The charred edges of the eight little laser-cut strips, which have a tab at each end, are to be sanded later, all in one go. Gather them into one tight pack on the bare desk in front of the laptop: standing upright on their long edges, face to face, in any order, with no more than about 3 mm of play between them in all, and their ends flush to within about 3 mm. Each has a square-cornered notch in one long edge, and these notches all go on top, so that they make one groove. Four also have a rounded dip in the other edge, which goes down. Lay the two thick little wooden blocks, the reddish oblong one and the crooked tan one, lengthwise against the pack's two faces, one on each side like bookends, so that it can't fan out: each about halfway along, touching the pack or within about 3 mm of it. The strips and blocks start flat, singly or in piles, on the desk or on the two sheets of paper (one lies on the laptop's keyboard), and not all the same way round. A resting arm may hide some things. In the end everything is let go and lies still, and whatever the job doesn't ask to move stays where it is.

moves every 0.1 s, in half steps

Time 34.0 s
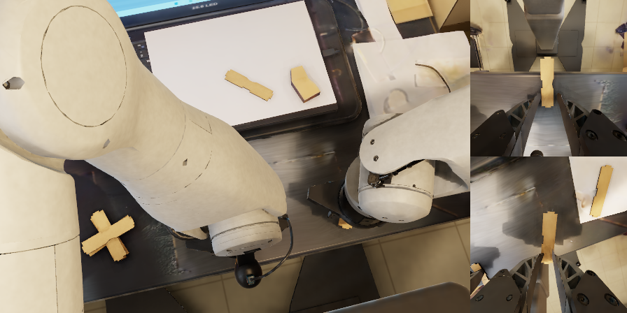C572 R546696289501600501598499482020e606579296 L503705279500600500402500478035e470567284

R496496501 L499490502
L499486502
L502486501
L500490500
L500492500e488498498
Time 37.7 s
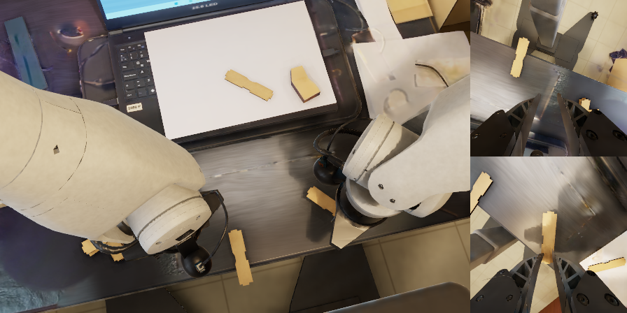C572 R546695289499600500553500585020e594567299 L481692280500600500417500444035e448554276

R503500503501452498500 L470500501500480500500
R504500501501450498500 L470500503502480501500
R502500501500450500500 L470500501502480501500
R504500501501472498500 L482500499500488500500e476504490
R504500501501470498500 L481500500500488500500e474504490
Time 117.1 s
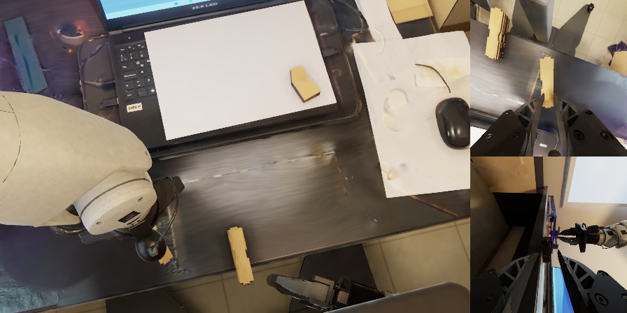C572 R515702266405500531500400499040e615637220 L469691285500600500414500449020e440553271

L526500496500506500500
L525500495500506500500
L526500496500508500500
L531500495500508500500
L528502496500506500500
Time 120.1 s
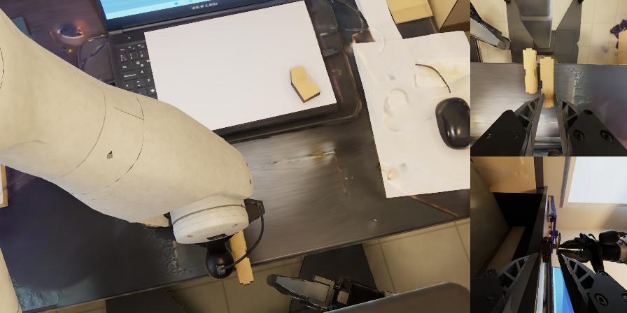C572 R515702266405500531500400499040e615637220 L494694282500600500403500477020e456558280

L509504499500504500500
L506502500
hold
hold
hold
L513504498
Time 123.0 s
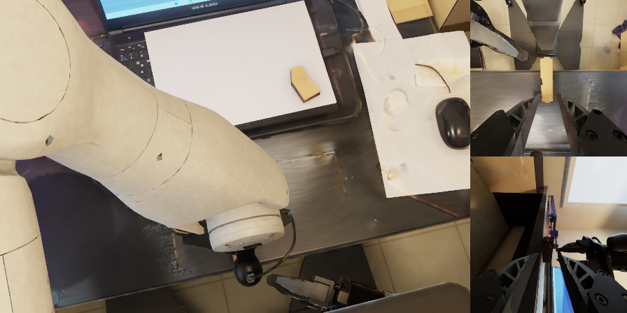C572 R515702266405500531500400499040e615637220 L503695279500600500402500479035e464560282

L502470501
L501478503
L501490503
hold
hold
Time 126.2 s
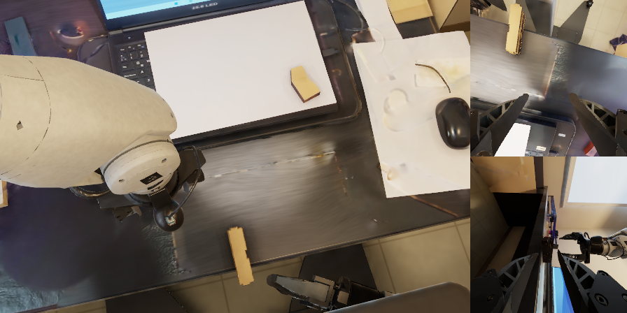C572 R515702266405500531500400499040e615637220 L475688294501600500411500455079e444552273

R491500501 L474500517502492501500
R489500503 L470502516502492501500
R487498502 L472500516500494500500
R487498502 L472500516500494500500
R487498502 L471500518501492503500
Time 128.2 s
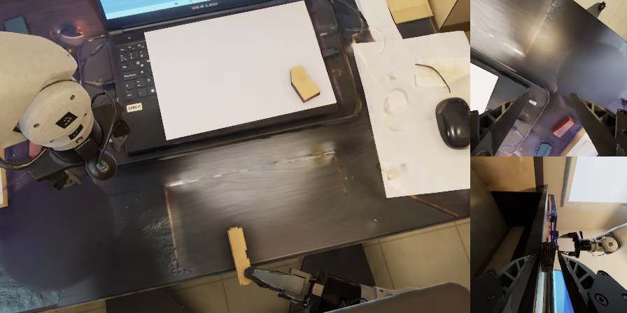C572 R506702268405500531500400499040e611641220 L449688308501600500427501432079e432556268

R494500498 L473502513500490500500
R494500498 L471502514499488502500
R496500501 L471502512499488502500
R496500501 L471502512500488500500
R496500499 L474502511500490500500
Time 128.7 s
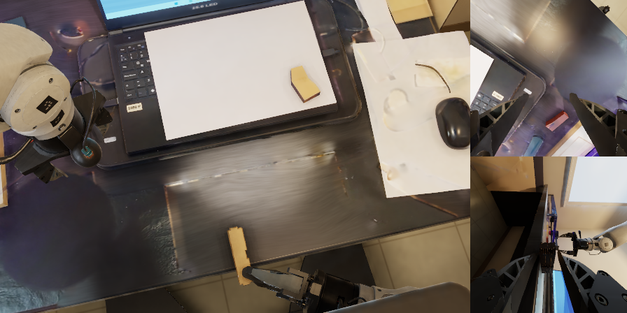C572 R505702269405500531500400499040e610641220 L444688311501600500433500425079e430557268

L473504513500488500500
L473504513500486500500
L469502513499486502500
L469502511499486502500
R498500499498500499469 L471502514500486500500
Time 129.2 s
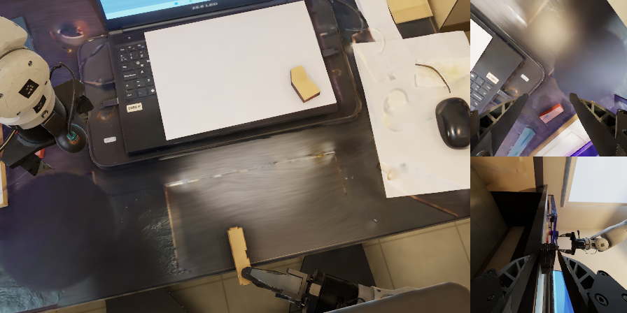C572 R505702268405500531500400499040e610641220 L437688315500600500442500418079e429559267

R500500500498500499469 L471504512500484500500
R500498500499500502482 L471504512500484500500
R500500500499500502487 L477504507499488502500
R500500500500500500487 L476506509499486502500
R500500500500500500487 L474506511500482500500
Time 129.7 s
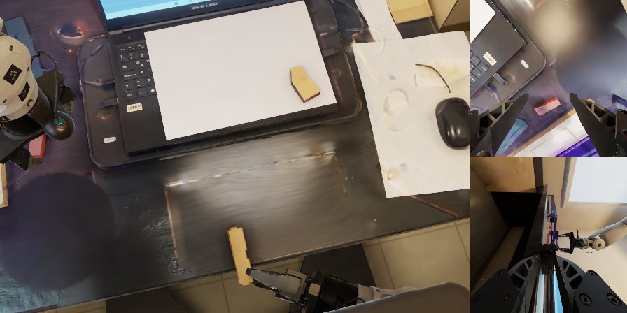C572 R505702268405500531500400500023e610641220 L431688318500600500455500411079e427562268

L473506513500482500500
L474506511500482500500
L477506512500480500500
L478506510499482502500
R500494500 L480506511499484502500
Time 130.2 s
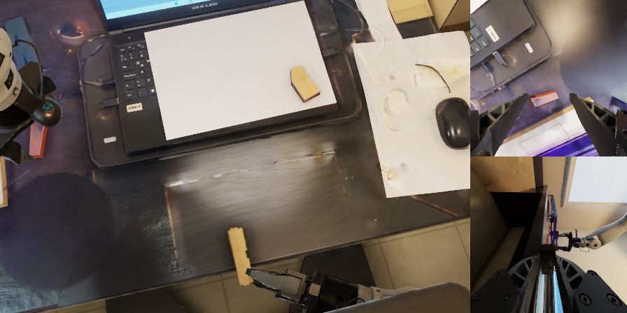C572 R505702268405500531500400500023e610641220 L425689321500600500471500404079e425565268

R499488502 L482508509500482500500
R499488502 L483508507502484501500
R501492503 L489506503500490500500
R502492501 L492504504500492500500
R502490501 L492504506500490500500
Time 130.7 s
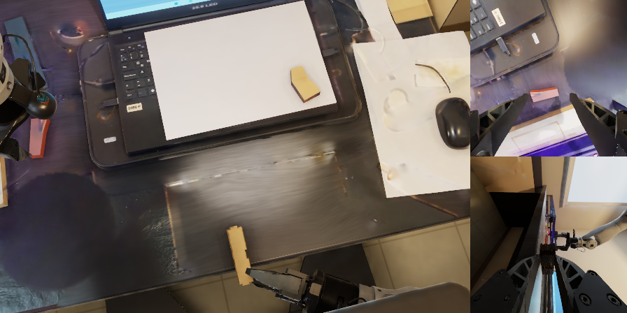C572 R505699268405499531501400500023e611640220 L423690322501600500481500402079e425567268

R501488503 L491504503499490502500
R501488503 L491504503499492502500
R501488503 L493502502500492500500
R501490503 L492502504500492500500
R501494503 L495502503
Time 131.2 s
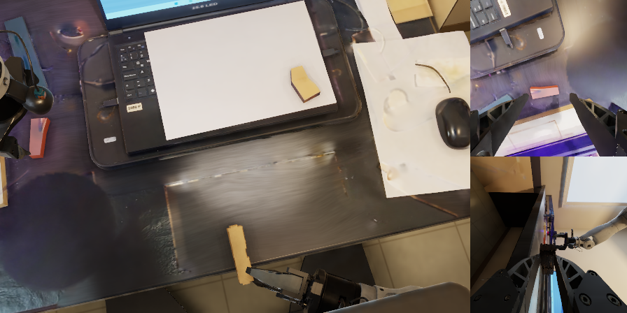C572 R505696268405499531501400500023e613639219 L421691323501600500489500401079e424568268

L493504502502492501500
L491504503500488500500
L491506503500486500500
L490506505499486502500
L495504503500492500500
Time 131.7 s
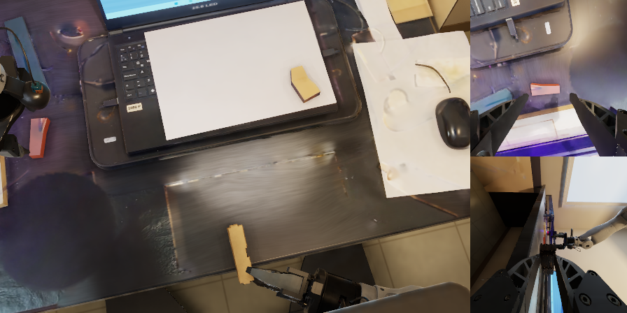C572 R505696268405500531501400500023e613639219 L419691324500600500499500400079e424570268

L494504505500494500500
L492504504500492500500
L489504503499490502500
L491504503499492502500
L495504503
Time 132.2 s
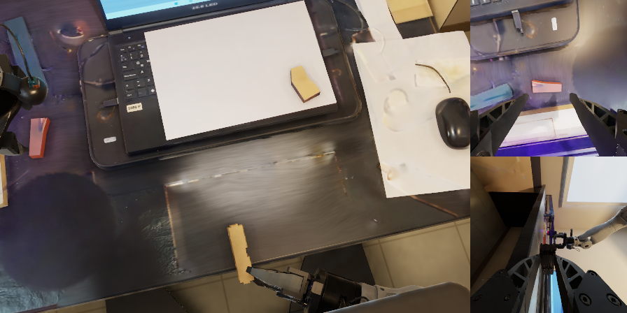C572 R505696268405500531500400500023e613638219 L418692325500600500505500400079e424571269

hold
Le507496504
Le507494504
hold
hold
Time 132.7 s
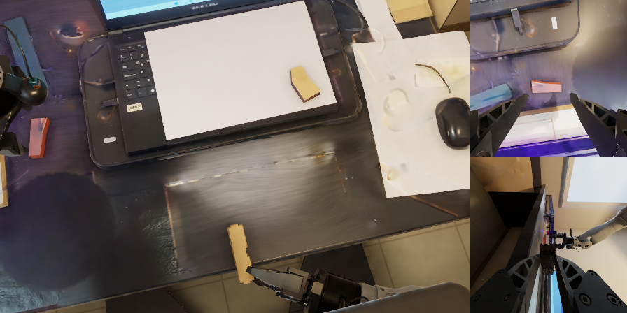C572 R505696268405500531500400500023e613638219 L417692325500600500505500400079e424571269

hold
hold
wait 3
R500496500502500494490 L500512500
R499492502504498487490 L500524500
R499488502506496487490 L503532499
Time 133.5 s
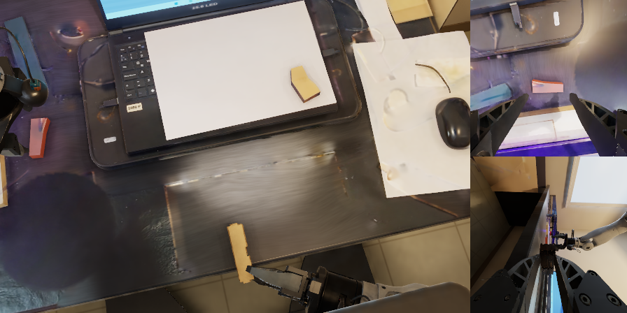C572 R505696269405505530494400498023e616636219 L417695325500600500505500400079e425572270

R500490500504498493490 L504520499
R499490502506498487490 L504520499
R499488504509494478490 L502526501
R498484506510494480490 L503526497
R500480508511494476490 L505524497
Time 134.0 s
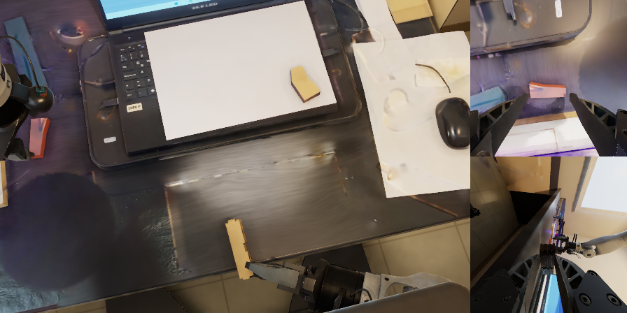C572 R505694270406519528477403491023e621631221 L417700325500600500505500400079e426577272

R501480511514494469490 L504524499
R499474518516492467490 L504520499e513510512
R497476518514492469490 L503514499e514504510
R497480522514492469490 L499508497
R497486524514492467490 L499508496
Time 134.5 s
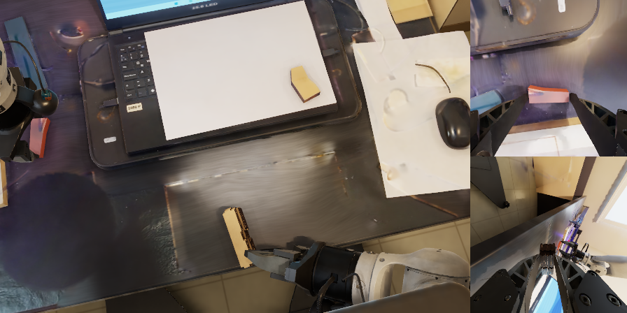C572 R506691275415546526449417478023e626625226 L417703326500600500505500400079e428579274

R496490528516492467490 L501506496
R496492528516492469490 L501502498
R496500526516494469490 L501502498500498500478
R494502525516494467490 L501502498500498500478
R493506523514492467490 L501502498500500500488e512494508
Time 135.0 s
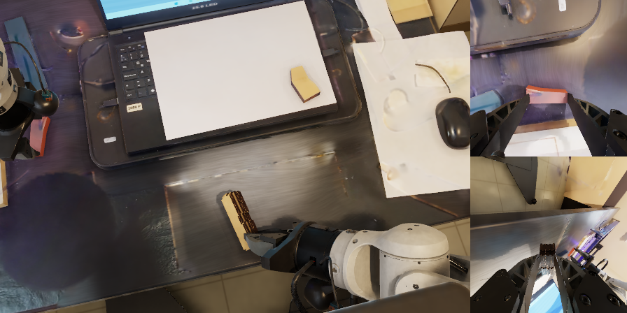C572 R507692282432567529427442464023e622631230 L417704326500600500506500400067e428579274

R490506524514492469490 L501502498501500498490e514494509
R491508522514492469490 L501502498500502500490
R492508519516492469490 L501502498500500500491
R493510517516492469490 L501496498
R492514512514492469490 L501490498
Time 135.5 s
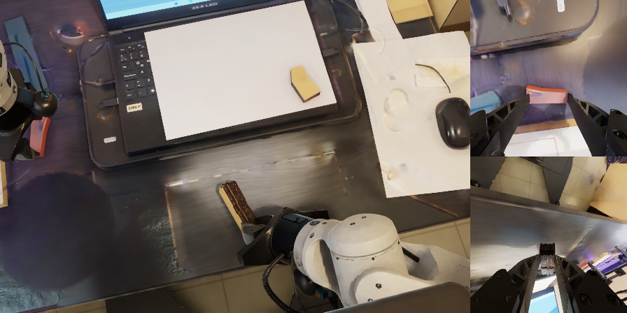C572 R507696287454581535416473453023e611643234 L418704325500600500505500400067e429578275

R493510510511494472490 L500482500
R494508506508496480490 L497476501
R494506506507496483490e476516530 L496476501
R497508503507496485490e484510537 L496480501
R494504505505496489490 L497482503
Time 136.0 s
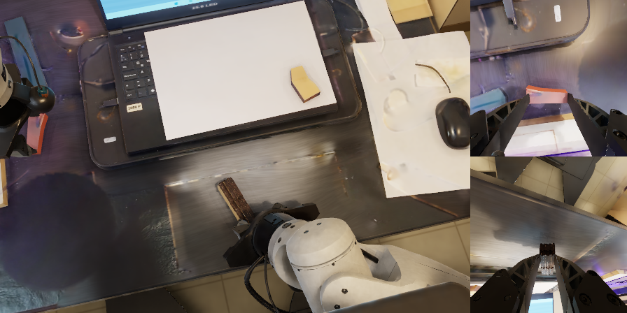C572 R507698289468586540414492449023e603649238 L418699325500600500505500400067e429574274

R495506503503496490490 L497484501
R495506503502498492490 L496484501
R497506501502498492490e492502525 L496486501e510486503
R497504501504498493490e496500528 L496486501e511486504
R499502504504498495490 L499488502
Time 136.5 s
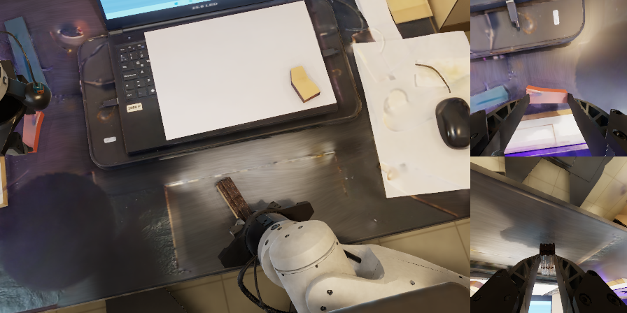C572 R506699290473587542415499448023e600651242 L418696325500600500506500400067e430572274

R497506501 L499492504
R497508503 L499496504
R497508503e504496520
R497508503e506494523
R499508504
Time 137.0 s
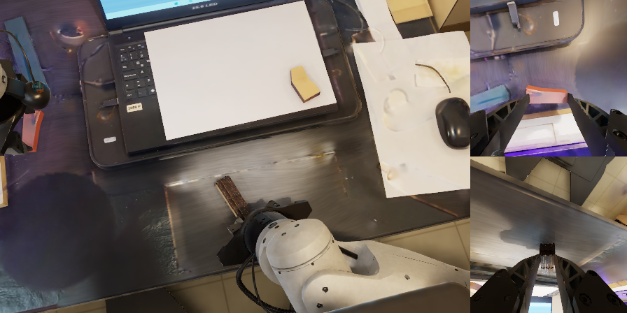C572 R506701291474587542415500448023e600650245 L418696325500600500506500400067e430571274

R499510502
R500510500
R500510500
R498506499
R498506499
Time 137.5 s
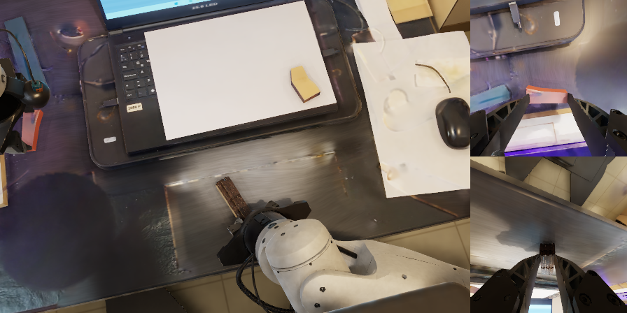C572 R506702291474587542415499448023e600650246 L417695325500600500506500400067e430571274

R498510499e504496514
R501508498e504496514
R503506499
R503506499
R503506499
R503506497
R503506497
R503506499
R503504499
R503504499
R501506498
R501506498
R503504499
R503504497
R503504497
R503502499
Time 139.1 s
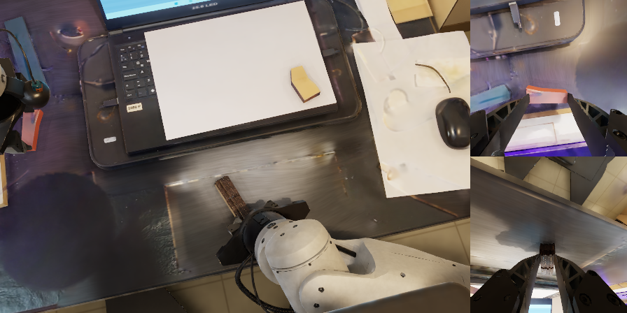C572 R505703291473586542415499447023e601650247 L417695325500600500506500400067e430571274

R503502499500498500514
R501502498500500500505
hold
R496494501
R497496501
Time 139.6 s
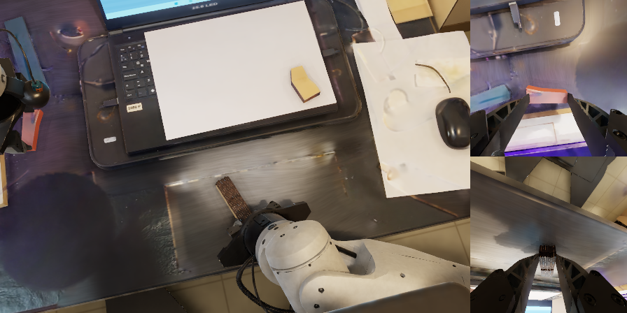C572 R506703291474587542415500447028e601650247 L417695325500600500506500400067e430571274

hold
hold
R498498499500500500510
R500498500500500500510
R500500500500500500506
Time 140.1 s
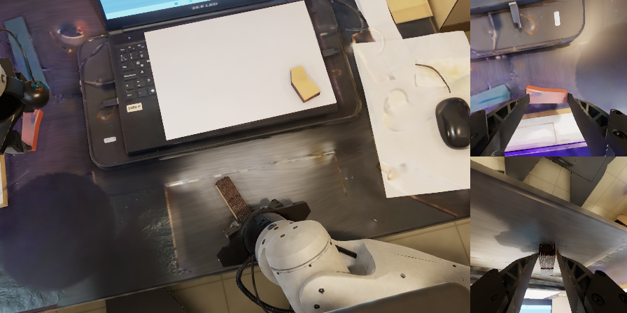C572 R506703291473587542415500447036e601650247 L417695325500600500506500400067e430571274

hold
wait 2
R500494500
R500488500
R499474502
R499464502
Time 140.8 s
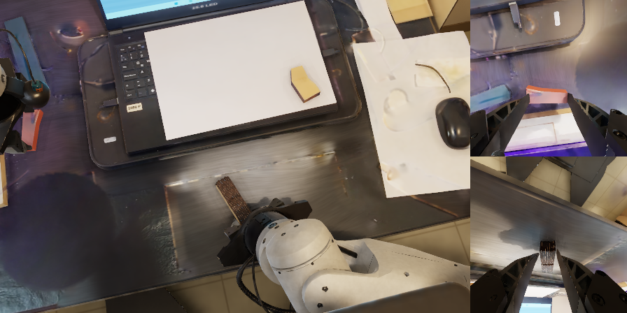C572 R506700291474587542415500447037e601650247 L417695325500600500506500400067e430571274

R497460501
R497462501e496500513
R497478501e500498515
R499490504
hold
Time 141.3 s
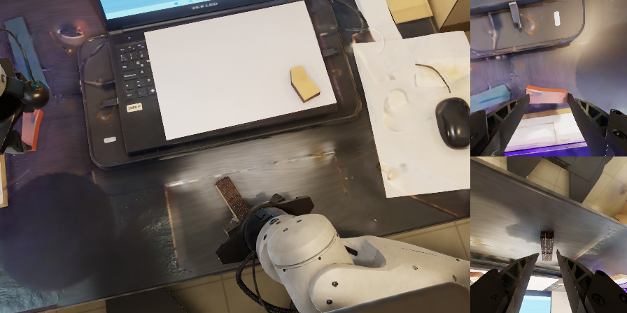C572 R506694291473587542415499447037e600650249 L417695325500600500506500400067e430571274

hold
R503492509500496500540 L510494495
R507484519499494497540 L519490491500502500490
R509478526499494497528 L524486489500504500490
R509478526500494500509e516480543 L523484488
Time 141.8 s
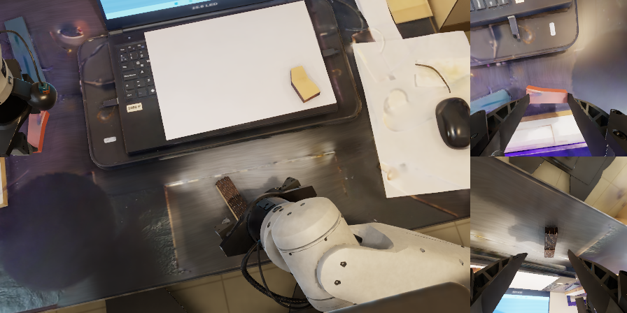C572 R507692293473588539417499444078e601649252 L421693324500600501504501400067e431567273

R511478526500494500500e521472553 L521484488500504500490
R510478528501494498500 L520486489
R507480523501494498500 L518488491499504502490
R509484524501494498500e518470543 L520490489499506502490
R509486526500492500500e523458553 L525492487
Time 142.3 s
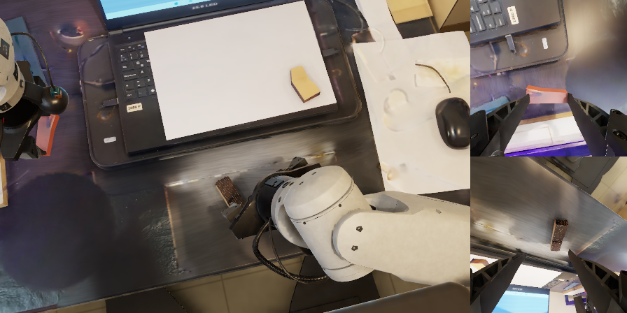C572 R509688299471589536421499439078e605642262 L426690321500600501501501400067e432562272

R510488530501490498500 L526492485498504499490
R512490529499490497500 L527492487498506499490
R512488529499492497500e517460539 L529492488500506500490
R512488529501492498500e518454543 L529492488500506500490
R511488531501490498500 L527492487500506500490
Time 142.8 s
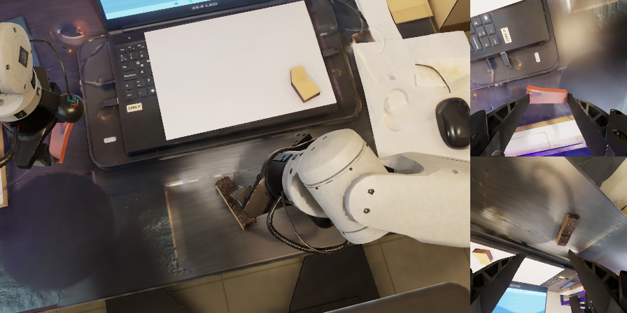C572 R512685304469590532426499432078e610633271 L432689318500600500497500400067e434559271

R510492522499492497500 L522494490
R509494524499494497500 L524496489500506500490
R509496524499492497500e511460531 L527498487500506500490
R511496526499492497500e512452535 L529498488500506500490
R513498527499490496500 L529500488500506500490
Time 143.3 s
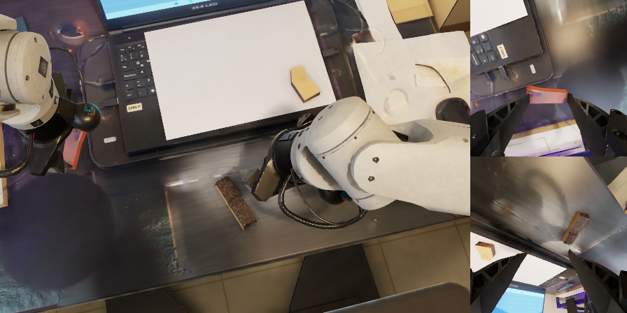C572 R514684310469591527433499426078e612625277 L439688315500600500492500400067e436556271

R511500524499490496500 L527500487500506500490
R511500524499492497500 L528500485500506500490
R511498526499492497500e508462521 L529498486500506500490
R509498524501494498500e507458525 L525498487
R511496524501492496500 L524500489500506500490
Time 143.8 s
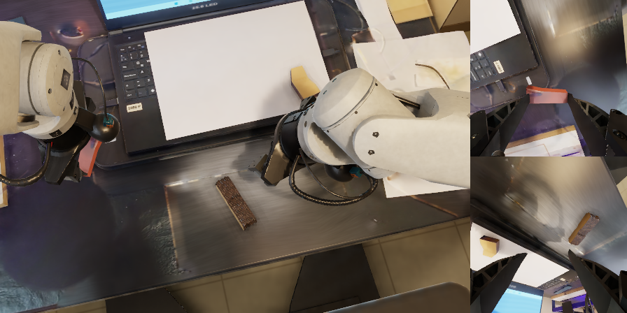C572 R516684315469592523439499421078e614618281 L445688312500600501488501401067e438554271

R509500519499490496500 L527500487500506500490
R510500522499492497500 L529500486498506499490
R509500519499492497500e503466518 L529500486498506499490
R510498522501492496500e502460521 L528500485500506500490e499498497
R511498524501490496500 L528500485e499498497
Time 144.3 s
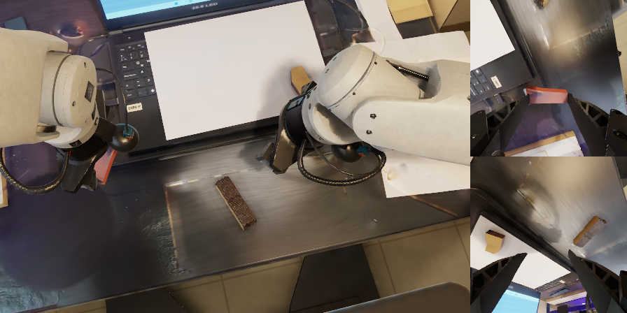C572 R518684319469593519446499416078e614612284 L451688309500600500483500401067e439553271

R511500520499490497500 L529500486501504498490
R509500518499494497500 L524500489500506500490
R508500515499494496500e497470518 L524500489
R507500517499492496500e494466519 L527498487500506500490
R508498521501490496500 L529500486499506497490
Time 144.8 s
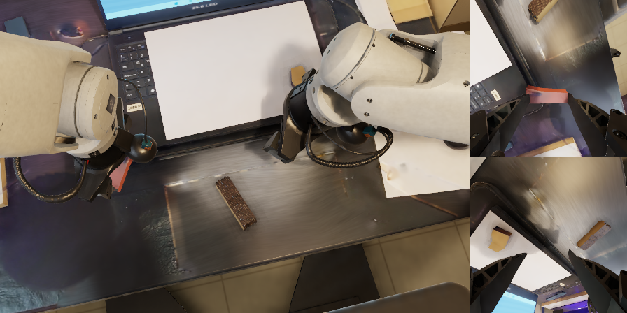C572 R520684323470594515453499411078e613606288 L458688306500600500479500402067e441552272

R509500519499490496500 L528500485500506500490
R508500515499492497500 L528500485500506500490
R507500517499492497500 L530500484498506499490
R507500517499490496500e490466518 L529500488500506500490
R505500516501492496500e490462520 L525500487
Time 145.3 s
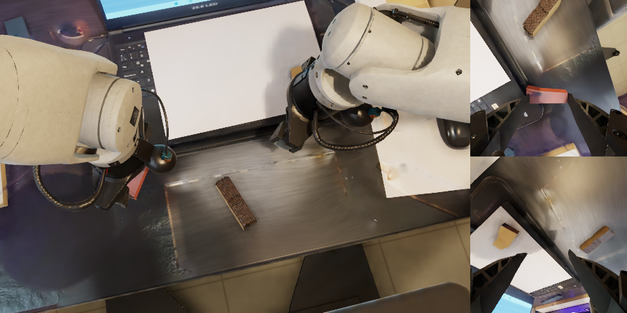C572 R521684326471595511461499408078e612601290 L464688303500600500475500403067e443552272

R507498517501492496500 L523500486500504500490
R508500515499490496500 L527500487500506500490
R505500516499490496500 L529498486500508500490
R506500514499490496500e484460518 L528498484500506500490
R508500515499490496500e482454517 L528500485498506499490
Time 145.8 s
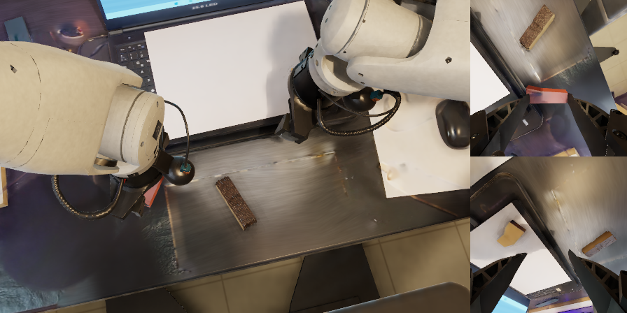C572 R522684329473596508469499405078e609594294 L470688300500600501470501404067e446551273

R511498518499488496500 L529500486498506499490
R507498517501490496500 L528500485500506500490
R505500516501490496500 L526502483500508500490
R504500514499488496500e479464514 L526502483498508499490e503506505
R507500517499488496500e474460515 L528500485500508500490e503506505
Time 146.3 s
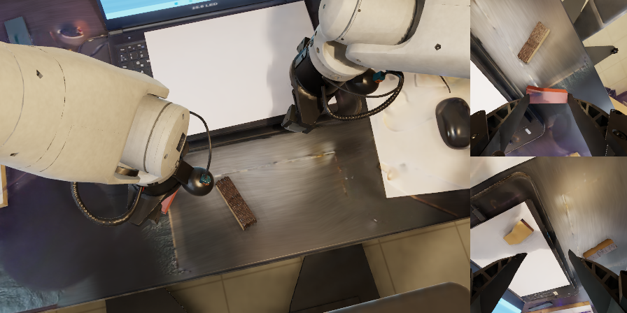C572 R524684332475597504479499402078e605587297 L477688297500600501465501406067e448551274

R511498518500488494500 L530500484500506500490
R511500518500488494500 L531502482498506499490
R506500514501488496500 L526502485498506499490
R506500514501488496500 L524502484500508500490
R506500514500486494500e474472511 L526500483500508500490
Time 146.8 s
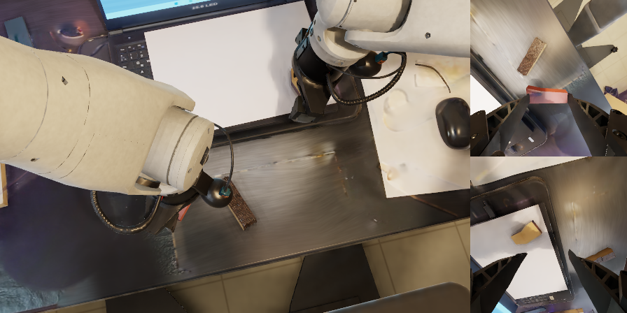C572 R526684336479598501492499400078e600582300 L484688294500600501459501409067e451552275

R505498516500486494500e469470511 L529500482498510499490
R509498518502486494500 L528500484498510499490
R510500516502486494500 L526502485500508500490
R507500513500484494500 L526502485500508500490
R506500514502482494500 L526502483498510499490
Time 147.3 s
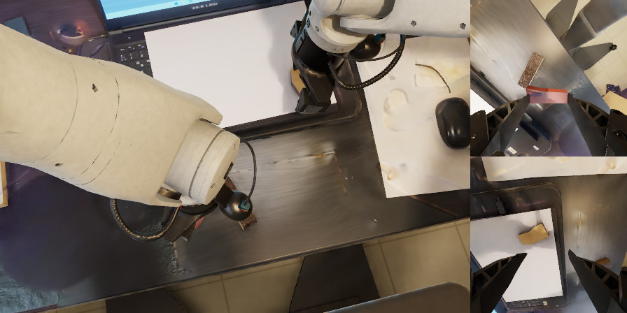C572 R527684339484599498505499400078e594577302 L490688291501600501453501412067e455552276

R507500517502482494500 L528502484497510501490
R508500515500484492500 L526502483499510502490
R507500517502482492500 L528502484500512500490
R505500516502478492500 L528504484498512499490
R508500515502478492500 L528506484498512499490
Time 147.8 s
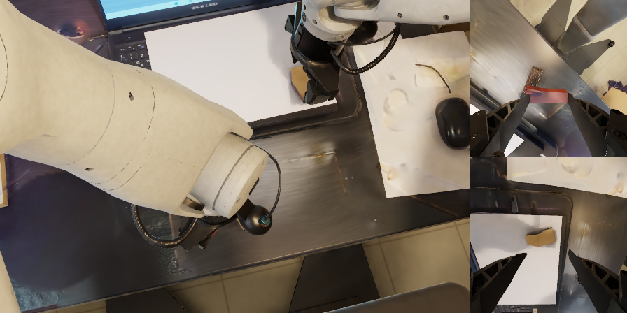C572 R529684342490599497522499403078e588575304 L496688288500600500445500416067e460552278

R505498512502486494500 L521506488500510500490
R507498511502484494500 L518508489500512500490
R507500513504476493500 L523510486500514500490
R506500514505476491500 L526508485500512500490
R505500512502482492500 L523510488500512500490e510514507
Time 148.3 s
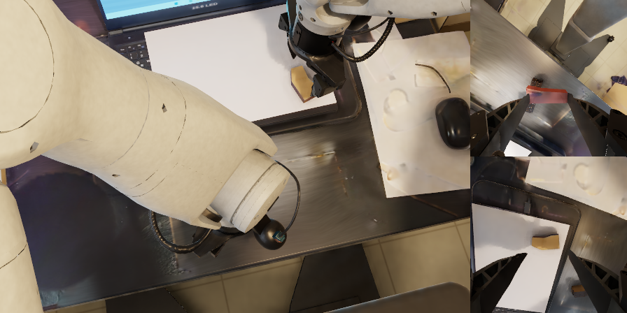C572 R531684345497600499542500409078e583573305 L502690285500600501436501423067e465554279

R505498512502486494500 L520510489500514500490e510514507
R507500513504486495500 L518510489498512499490
R504500508503492497500 L511506493498508499490
L511506493500508500490
L513508491500510500490
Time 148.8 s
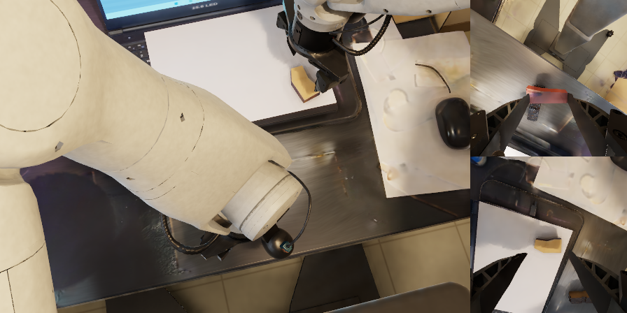C572 R531684347500600500548500412078e581572306 L505692283500600500429500429067e467556280

L515510492500512500490
L513508493500510500490
L511506493498508499490
L510506495498508499490e496512505
L508506494500510500490e496514507
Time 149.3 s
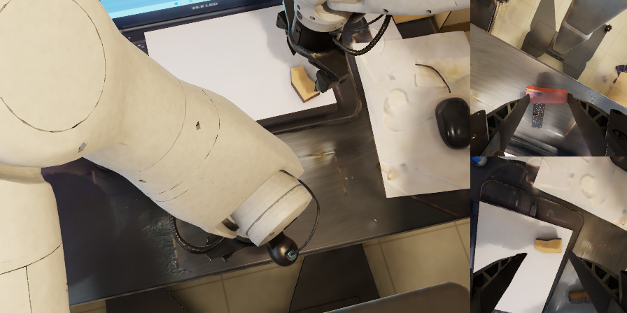C572 R531684347500600500548500413078e581572306 L508694282500600500423500436067e470558281

L511506493500508500490
L506504494500506500490
L508504496500508500490
L508506494498510499490
L508508494498510499490e496514505
